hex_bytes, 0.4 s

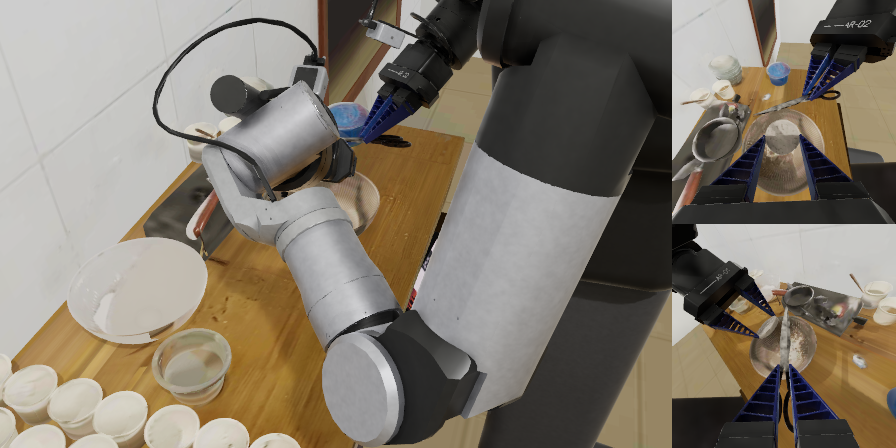R 45 508 795, -69 55 -47, -38 27 88, 15. L -21 507 723, 16 58 80, 98 0 -20, 51. Camera 636, 0 65 76, 100 0 0

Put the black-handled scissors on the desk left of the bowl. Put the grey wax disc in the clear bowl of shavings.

7F27E3811800800800FFF7F580380680080C7FDE72
